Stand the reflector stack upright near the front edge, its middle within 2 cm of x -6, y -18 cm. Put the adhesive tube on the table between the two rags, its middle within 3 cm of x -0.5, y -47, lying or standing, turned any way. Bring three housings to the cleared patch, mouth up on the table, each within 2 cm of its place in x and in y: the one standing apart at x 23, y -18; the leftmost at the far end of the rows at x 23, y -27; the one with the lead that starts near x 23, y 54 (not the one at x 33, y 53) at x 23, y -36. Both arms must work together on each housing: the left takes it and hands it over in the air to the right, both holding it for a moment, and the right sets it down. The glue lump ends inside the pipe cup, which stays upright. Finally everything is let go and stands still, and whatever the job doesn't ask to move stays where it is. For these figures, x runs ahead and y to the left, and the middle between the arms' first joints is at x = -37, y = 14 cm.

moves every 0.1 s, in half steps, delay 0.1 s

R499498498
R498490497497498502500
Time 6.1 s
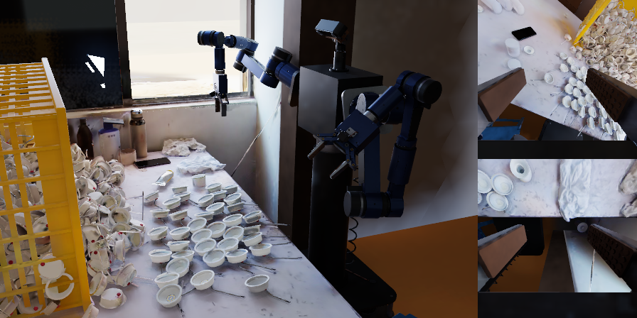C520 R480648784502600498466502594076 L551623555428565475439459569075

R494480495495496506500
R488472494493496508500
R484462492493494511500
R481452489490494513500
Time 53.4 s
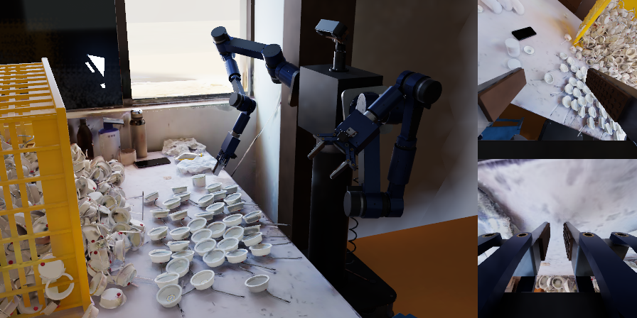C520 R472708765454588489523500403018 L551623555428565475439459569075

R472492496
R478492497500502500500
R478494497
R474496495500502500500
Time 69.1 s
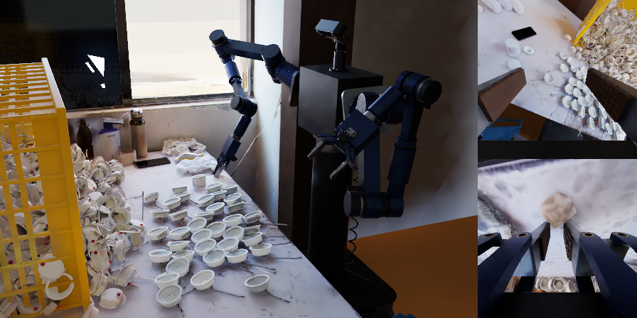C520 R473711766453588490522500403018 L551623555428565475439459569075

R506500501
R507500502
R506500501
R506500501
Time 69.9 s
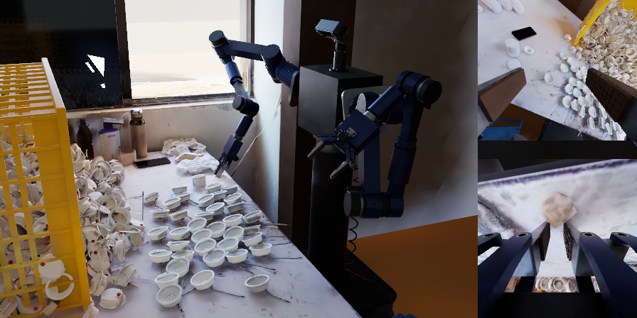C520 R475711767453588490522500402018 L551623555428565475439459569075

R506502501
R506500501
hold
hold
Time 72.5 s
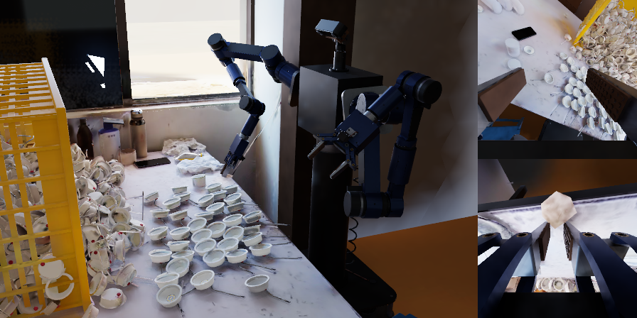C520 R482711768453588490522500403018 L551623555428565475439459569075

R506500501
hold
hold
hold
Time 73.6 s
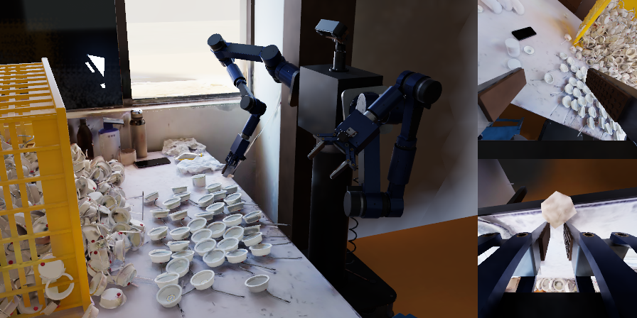C520 R483711768453588490522500402018 L551623555428565475439459569075

R489494499
R489494499
R494490499
R498486501
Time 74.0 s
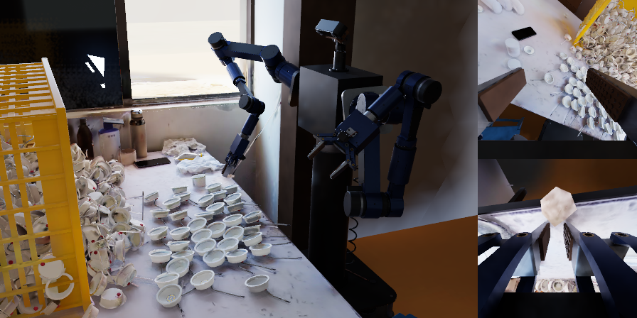C520 R482711768454588489522500402018 L551623555428565475439459569075

R503482500506496488500
R508478501508492474500
R505484504506496478512
R508496507505498484512
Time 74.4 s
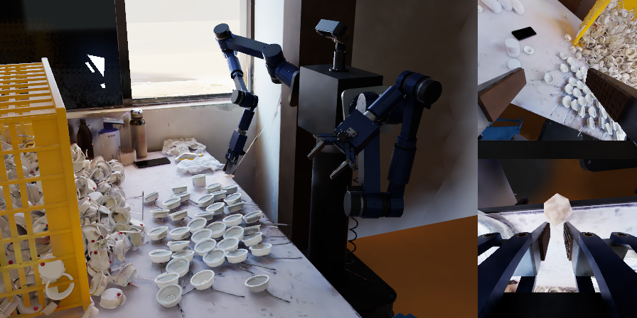C520 R485707769466594492526501404020 L551623555428565475439459569075

R514502505503496485509
R509502505504498489500
R509502505504498489511
R512502503504498489511
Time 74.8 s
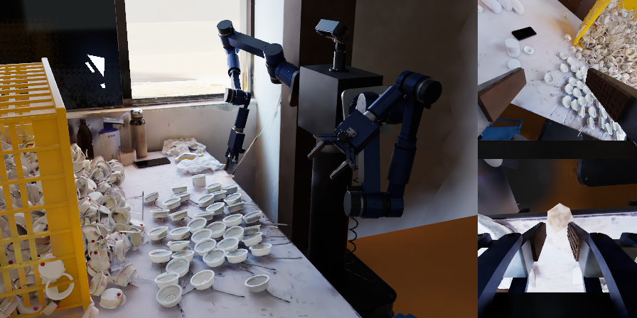C520 R488708769477597494529501404031 L551623555428565475439459569075

R512502503503498490508
R511504501503498490500
R506504505504498492500
R507502502502498493500
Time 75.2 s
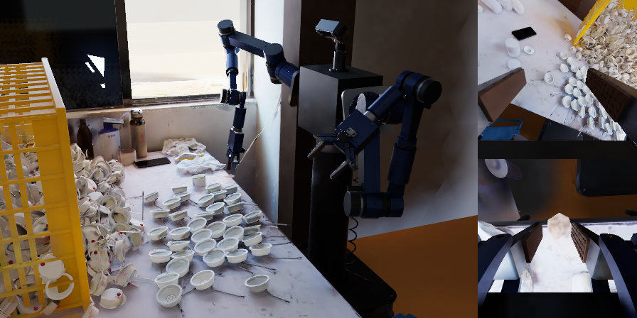C520 R490708770485599496531501405039 L551623555428565475439459569075

R507502502501500494500
R507502502502498496511
R505502504504498495511
R505502504501498494507
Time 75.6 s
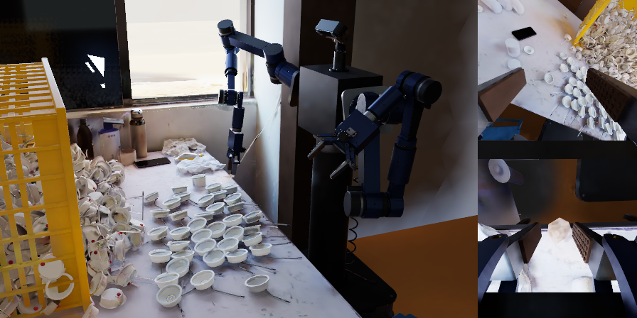C520 R491709771489599497532501405045 L551623555428565475439459569075

R506500501501498494500
R507500502
R504502502500500497500
R504502502502500496500
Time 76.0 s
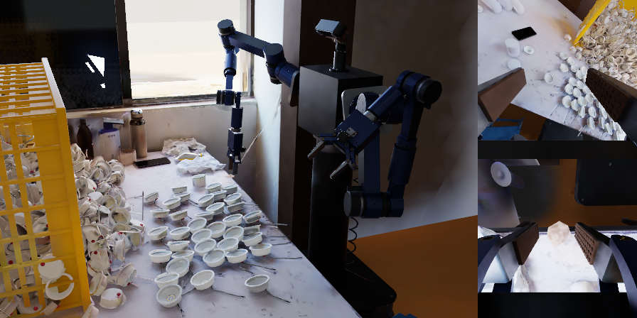C520 R493709771493600498533500405049 L551623555428565475439459569075

R504502502502498496500
R504502502502498496500
R505502504
R506502501502498496500
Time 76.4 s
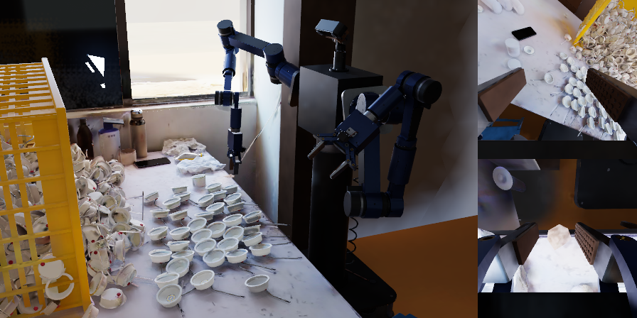C520 R493709771496600499533500406049 L551623555428565475439459569075

R504502502
R504500502500500497500
R505500504502500496500
hold
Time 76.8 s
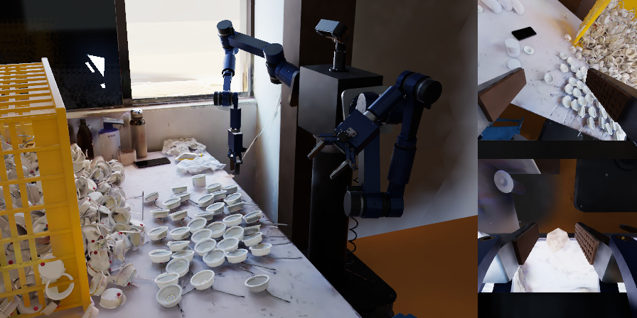C520 R495709771499600500534500406049 L551623555428565475439459569075

hold
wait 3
R498512497
R494524495
R492526493
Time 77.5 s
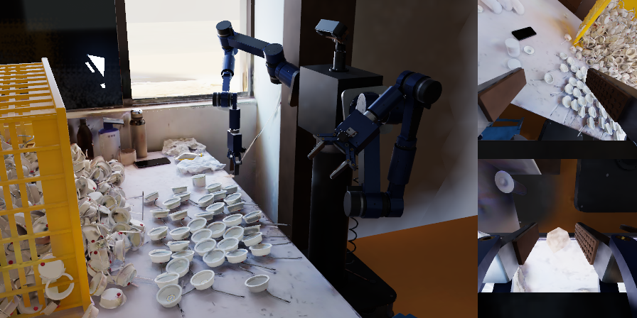C520 R494711771499600500534501406049 L551623555428565475439459569075

R496516495
R500506500
hold
R500500500500500500495
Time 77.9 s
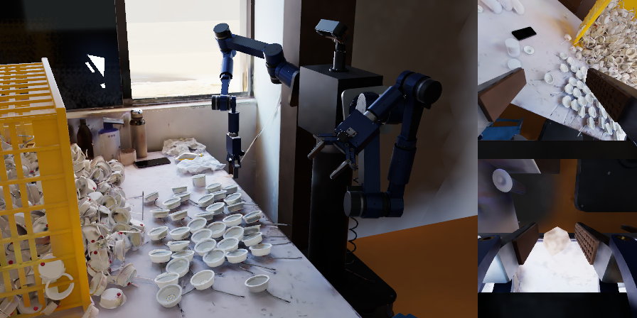C520 R493714770499600500534501406049 L551623555428565475439459569075

R500500500500500500495
R500500500500500500491
R500500500500500500491
R500500500500500500491
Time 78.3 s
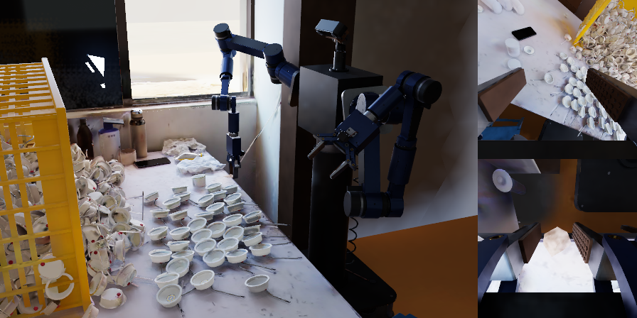C520 R493714770499600500534501406040 L551623555428565475439459569075

R500500500500500500491
R500500500500500500491
R500500500500498500491
R500500500500498500495
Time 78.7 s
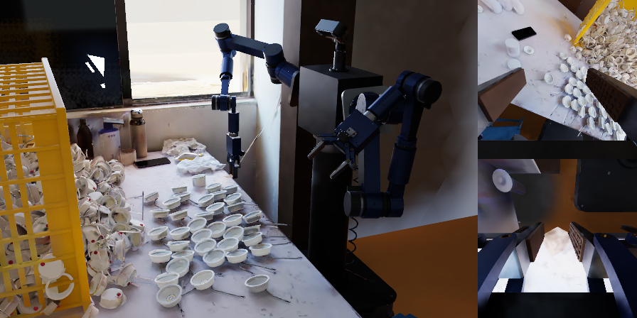C520 R493714770499600500534501406034 L551623555428565475439459569075

R500500500500500500495
R500490500500500500495
R500480500500500500506
R496476498
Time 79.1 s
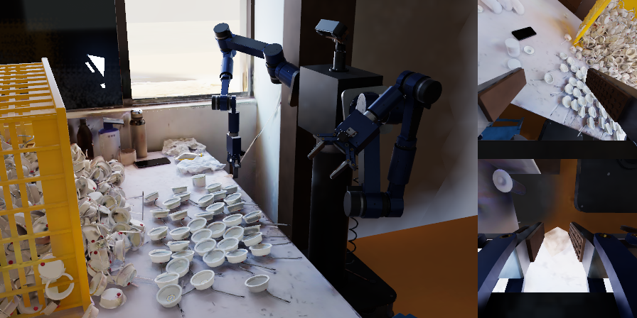C520 R494713770499600500534501406034 L551623555428565475439459569075

R493474498
R492474496
R492478496
R489478496
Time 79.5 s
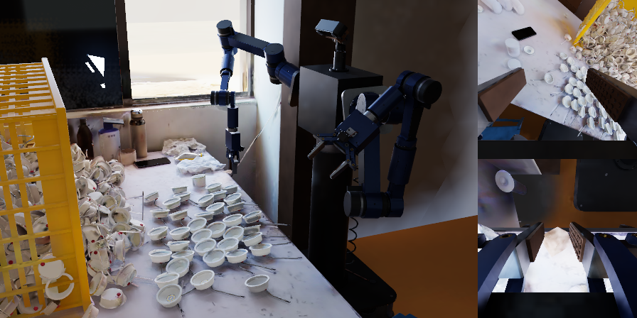C520 R492708770499600500534501406034 L551623555428565475439459569075

R488478494
R486476495
R486476495
R485476494
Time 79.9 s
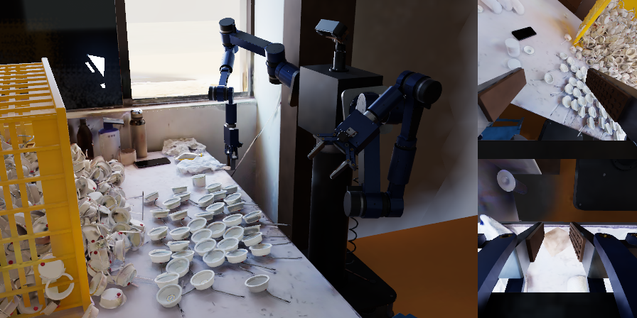C520 R490703769500600500535501406034 L551623555428565475439459569075

R485476494
R489484496
R489484496
R486478495
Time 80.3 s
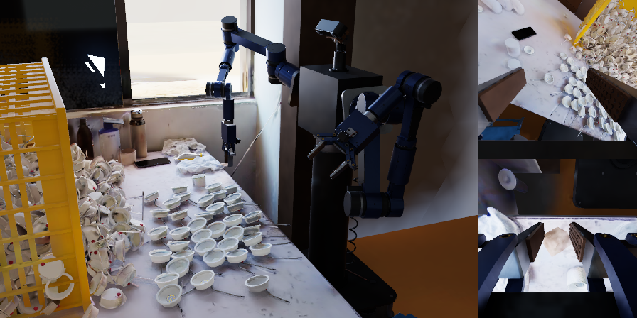C520 R488698768499600500535501406034 L551623555428565475439459569075

R485476494
R485476494
R485476494
R485476494
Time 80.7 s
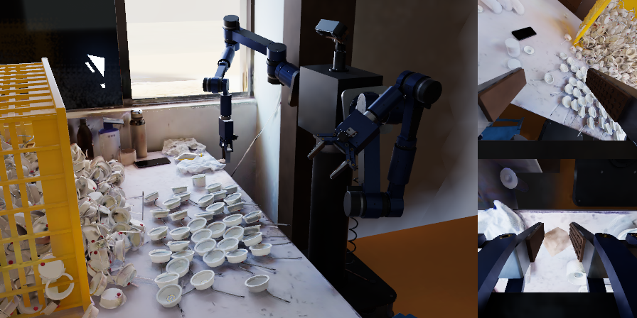C520 R485693767499600501535501406034 L551623555428565475439459569075

R489484496
R496494498500548500500
R500500500500594500500
R500500500500600500500
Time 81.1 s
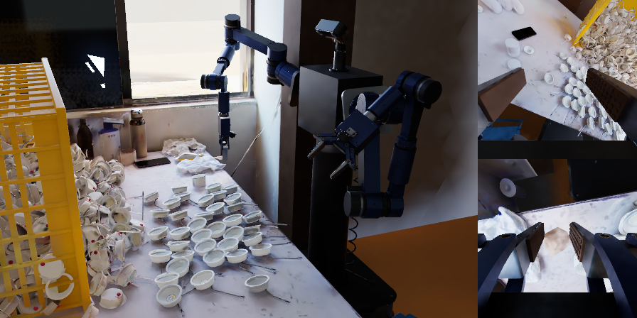C520 R483691767499600501508501400034 L551623555428565475439459569075

R500500500500602500500
R500500500500604500500
R500500500500602500500
R500500500500600500500
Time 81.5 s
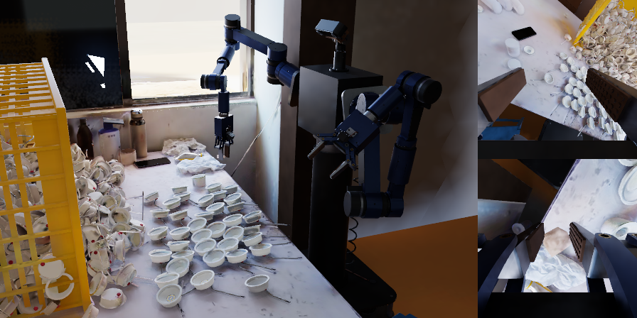C520 R483690767500600501432501426034 L551623555428565475439459569075

R500500500500602500500
R500500500500604500500
R500500500500604500500
R500500500500554500500
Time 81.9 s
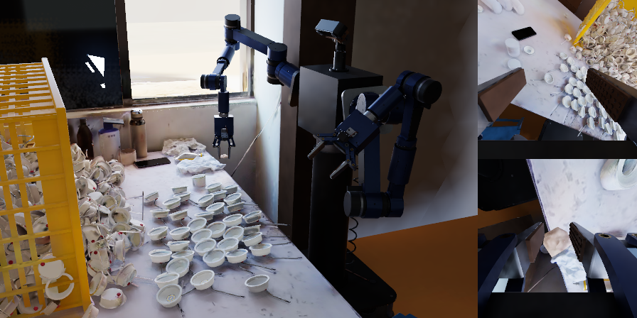C520 R483690767500600501400500499034 L551623555428565475439459569075

R502500499500508500500
hold
hold
R496500501
R483502501500506503500
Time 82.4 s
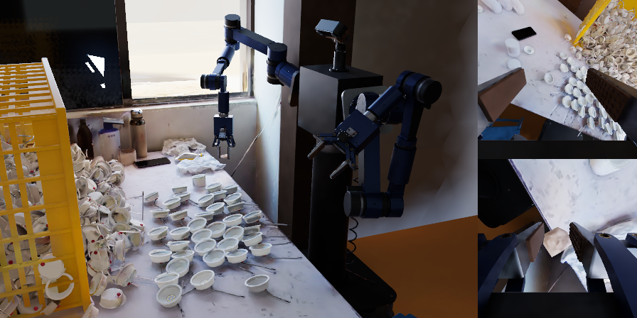C520 R483690767500600501401500514034 L551623555428565475439459569075

R466506501501516507500
R450508504502522509500
R434508506501526512500
R421510509501532514500
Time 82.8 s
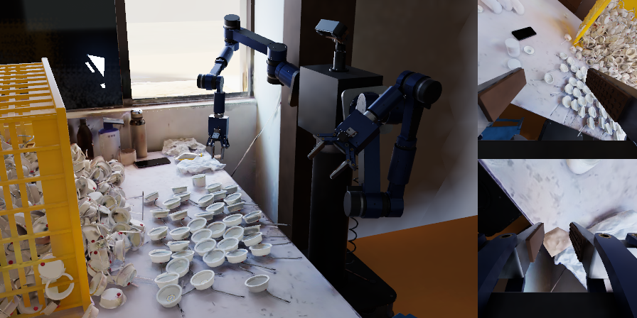C520 R474691767495600501404495527034 L551623555428565475439459569075

R410510512502538516500
R401510516501542517500
R394510519499544521500
R388508526500548523500
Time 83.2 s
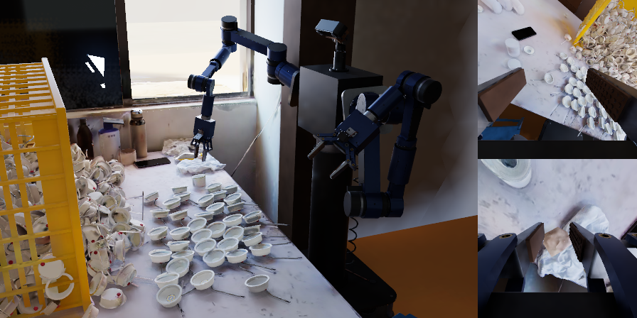C520 R453693770482598505418482555034 L551623555428565475439459569075

R384506530498550524500
R380504535495550526500
R379500541495550526500
R380498545494552528500
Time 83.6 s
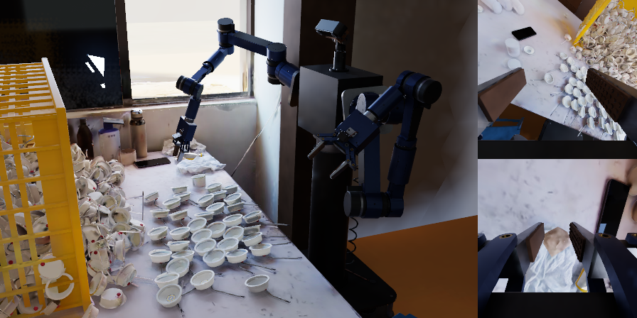C520 R427694778467593513451471582034 L551623555428565475439459569075

R384496547493550531500
R389492553493548531500
R393488555492548532500
R401486555492544532500
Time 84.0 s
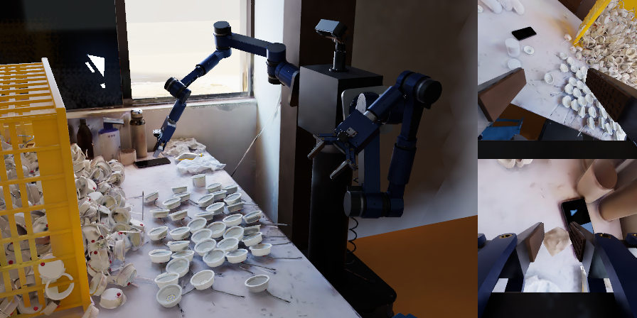C520 R401692789453585524494470595034 L551623555428565475439459569075

R408484554491540530500
R416482555491538530500
R425480553492536529500
R434482549491532527500
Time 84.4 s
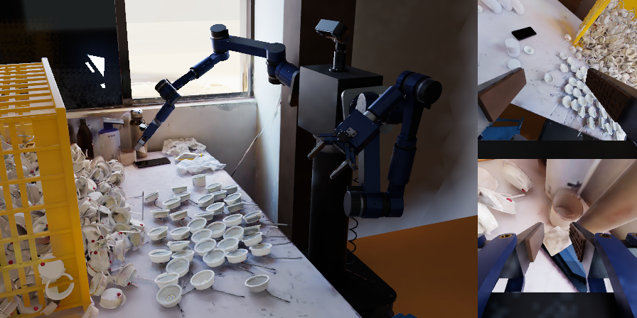C520 R381688801442574534531481593035 L551623555428565475439459569075

R440480547492526526500
R451482541494522522500
R460486534494520518500
R470488526494514515500
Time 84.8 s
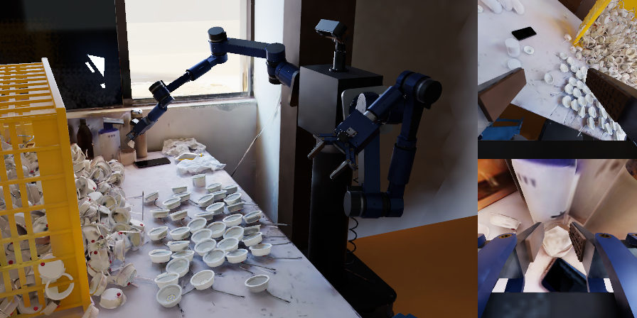C520 R369684811437565542551494586035 L551623555428565475439459569075

R481490518497510512500
R490494510498506507500
R497500502
hold
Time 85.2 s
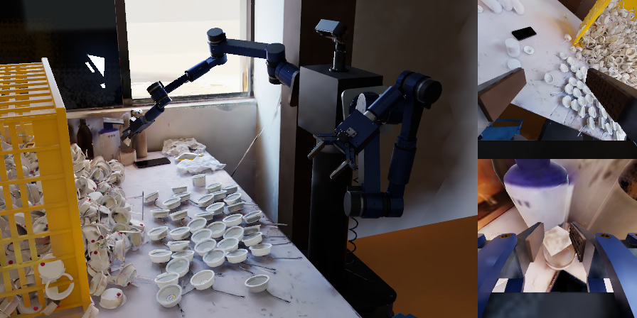C520 R365683814435562545557500582035 L551623555428565475439459569075

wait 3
R498512501
R498524504
R499528506
R499526506
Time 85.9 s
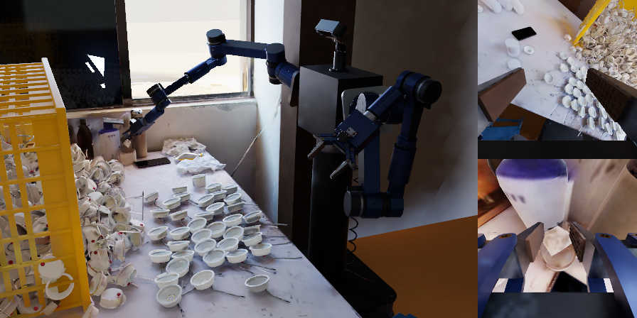C520 R364686815435562545557501582035 L551623555428565475439459569075

R501528504
R501528504
R501526504
R503526500
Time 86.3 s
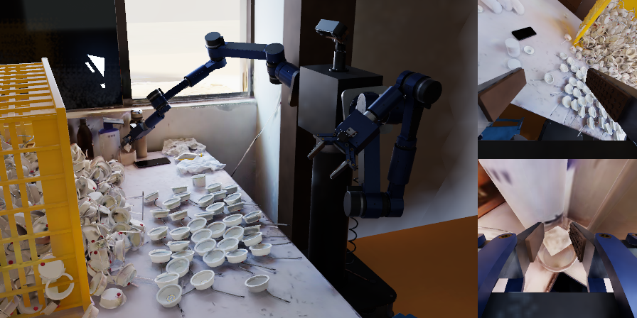C520 R364691816435562545557501582035 L551623555428565475439459569075

R506528498
R503518498
R503514498
R505518496
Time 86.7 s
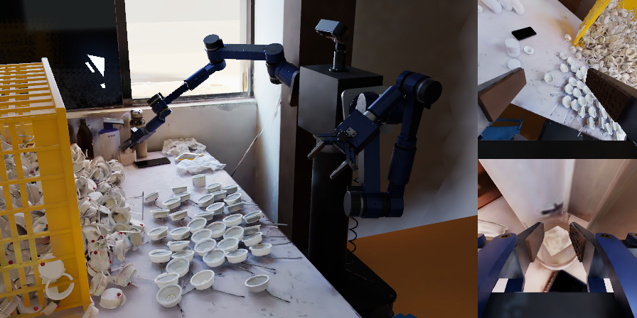C520 R365696815435562545557501582035 L551623555428565475439459569075

R503512498
hold
R500500500500500500514
R500500500500500500506
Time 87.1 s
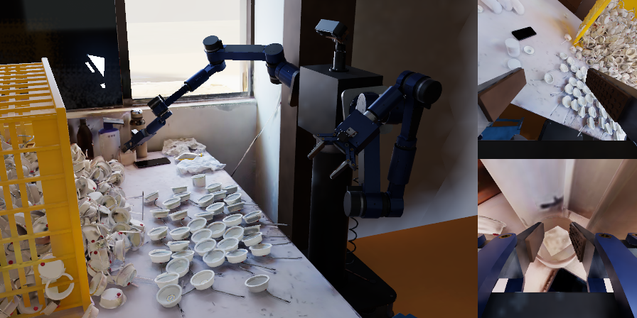C520 R365698815435562545557501582036 L551623555428565475439459569075

hold
hold
hold
hold
